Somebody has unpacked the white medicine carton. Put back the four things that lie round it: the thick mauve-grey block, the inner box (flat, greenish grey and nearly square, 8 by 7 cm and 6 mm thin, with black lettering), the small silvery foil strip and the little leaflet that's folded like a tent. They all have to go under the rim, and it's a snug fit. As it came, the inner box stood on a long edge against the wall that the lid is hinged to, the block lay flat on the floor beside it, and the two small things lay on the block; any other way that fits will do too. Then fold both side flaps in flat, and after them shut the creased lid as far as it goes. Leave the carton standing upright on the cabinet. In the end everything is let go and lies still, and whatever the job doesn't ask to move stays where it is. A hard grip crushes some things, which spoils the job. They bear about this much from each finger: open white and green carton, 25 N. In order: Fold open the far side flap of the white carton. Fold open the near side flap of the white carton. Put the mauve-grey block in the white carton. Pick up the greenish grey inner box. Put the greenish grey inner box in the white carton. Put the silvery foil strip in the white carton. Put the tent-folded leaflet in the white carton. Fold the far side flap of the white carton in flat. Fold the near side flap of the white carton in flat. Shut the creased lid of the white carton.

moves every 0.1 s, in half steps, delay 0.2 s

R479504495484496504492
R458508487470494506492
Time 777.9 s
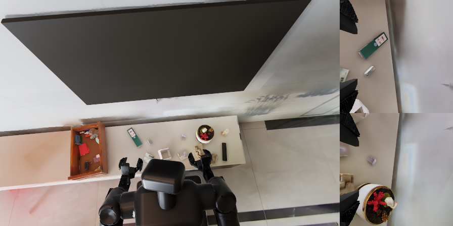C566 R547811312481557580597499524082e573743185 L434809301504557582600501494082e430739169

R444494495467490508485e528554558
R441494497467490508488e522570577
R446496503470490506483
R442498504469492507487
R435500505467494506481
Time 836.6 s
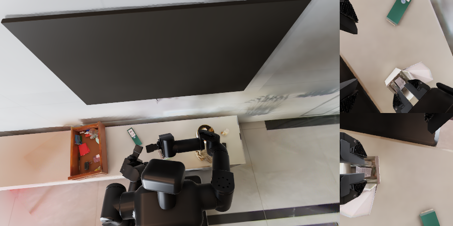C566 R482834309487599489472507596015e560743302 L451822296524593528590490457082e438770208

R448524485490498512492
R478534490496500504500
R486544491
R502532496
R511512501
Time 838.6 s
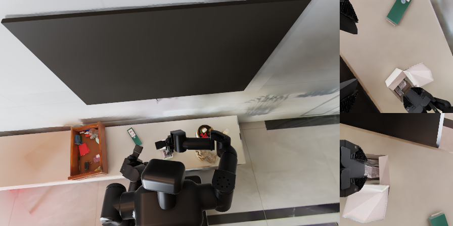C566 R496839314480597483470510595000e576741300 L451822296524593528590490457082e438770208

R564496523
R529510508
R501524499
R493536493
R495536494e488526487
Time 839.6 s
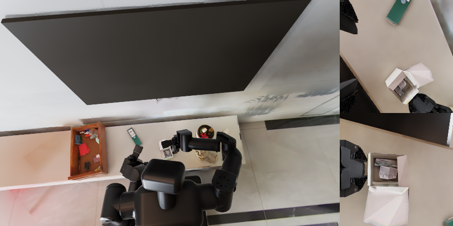C566 R504844315480597483470510595000e582741297 L451822296524593528590490457082e438770208

R465488491
R468498494
R479512498
R497486503500500500514
R506450503500500500508
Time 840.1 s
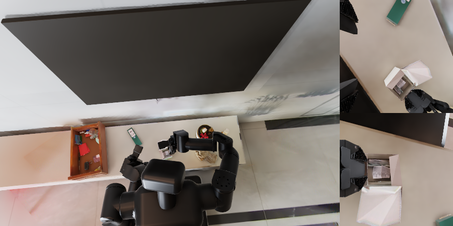C566 R499843314480597483470510595000e579742298 L451822296524593528590490457082e438770208

R511438512501500501519
R509446516501500501513
R515454513500500500525
R515454516500500500519
R511472512501500499513
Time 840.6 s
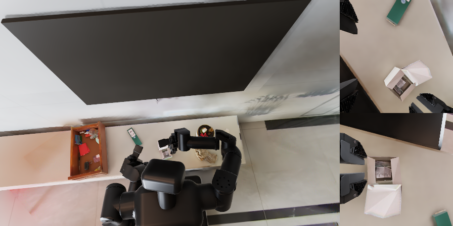C566 R501833315480596483469511595019e581738300 L451822296524593528590490457082e438770208

R503490506503500500505
hold
hold
hold
hold
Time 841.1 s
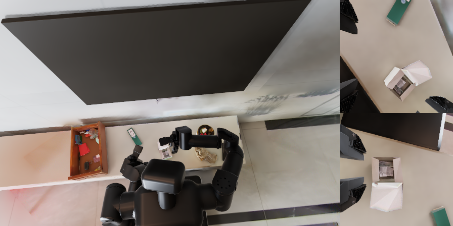C566 R502828317480597483469510595034e582735301 L451822296524593528590490457082e438770208

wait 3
R478502520497500500500
R457504542496498498500
R455502543
R460504545496498498500
R454508547494498497500
R458504543
R463512542496498498500
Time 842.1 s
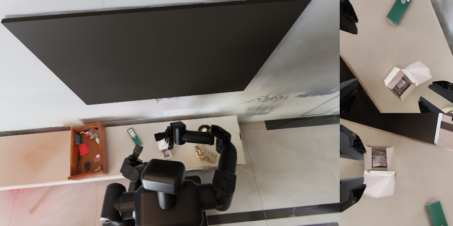C566 R493830325481596479468514594034e572736305 L451822296524593528590490457082e438770208

R457522545493498498500
R466518539
R485536513
R493558493
R495542477
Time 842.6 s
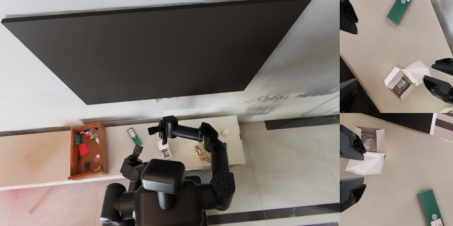C566 R483834335482596477467517593034e557736307 L451822296524593528590490457082e438770208

R502512479
R505480485
R505466482
R507454469
R510448458
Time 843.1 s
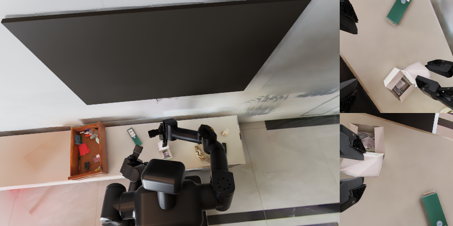C566 R484838330483596476467517593034e557739305 L451822296524593528590490457082e438770208

R517462444e550504490
R520476436e547514484
R519494426
R516500429
R514512436
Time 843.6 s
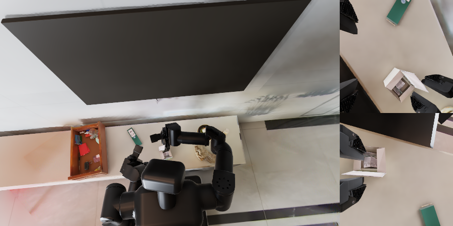C566 R489830317483596477467517593034e568739303 L451822296524593528590490457082e438770208

R514524438
R514538447
R514546453
R510546466
R507542478
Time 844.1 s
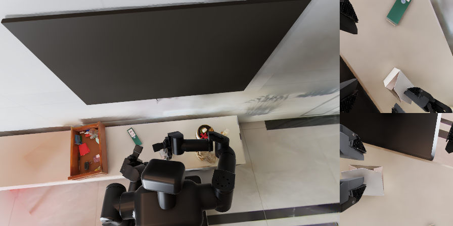C566 R492836304482596477467517593034e573743299 L451822296524593528590490457082e438770208

R505532490
R502524493
R497512497
R497504497
R500464497
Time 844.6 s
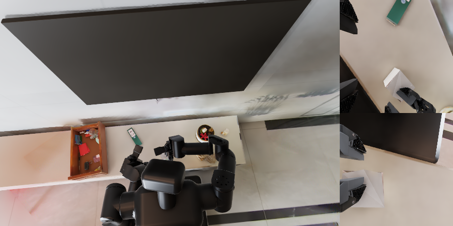C566 R494843301482595476467517593034e574747296 L451822296524593528590490457082e438770208

R500424497
R496438504
R494474505
hold
hold
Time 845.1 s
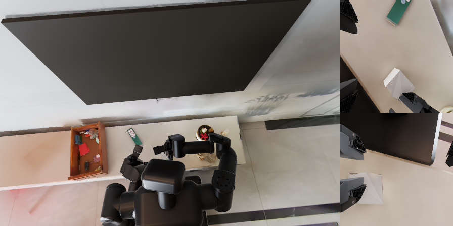C566 R493834300482596476467517593034e576744298 L451822296524593528590490457082e438770208

R509482519508500500516
R517464539515500502516
R519454553521502502529
R517452552521502502522
R518452549521502502531
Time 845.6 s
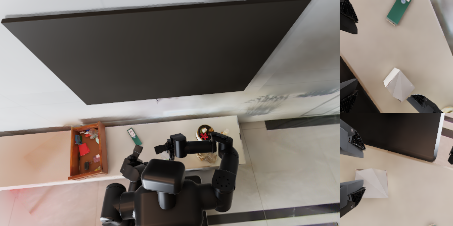C566 R497829306482597485467509594051e579741299 L451822296524593528590490457082e438770208

R519452550520502504522
R510470532513500502515
R501488513506500500507
R497498500
hold
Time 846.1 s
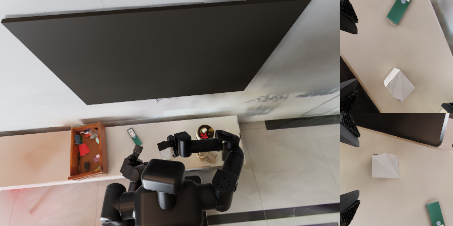C566 R500821315480598497468497595082e584736299 L451822296524593528590490457082e438770208

hold
hold
hold
hold
hold
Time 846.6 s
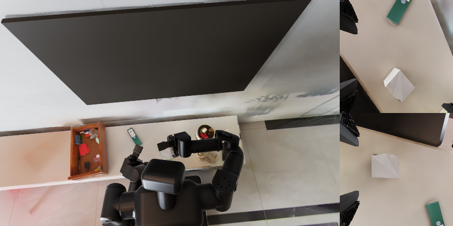C566 R500821315481598497468496595083e584736300 L451822296524593528590490457082e438770208

hold
hold
hold
hold
hold
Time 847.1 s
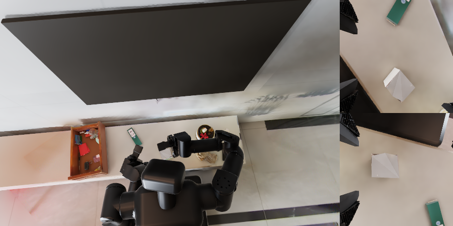C566 R500821315480598497468496595083e584736300 L451822296524593528590490457082e438770208

hold
hold
hold
hold
hold
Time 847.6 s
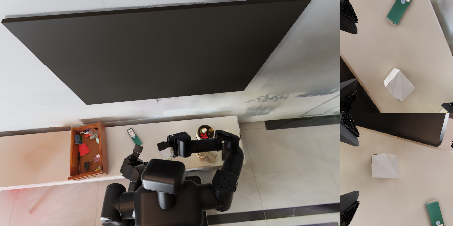C566 R500821315480598497468496595083e584736300 L451822296524593528590490457082e438770208

done
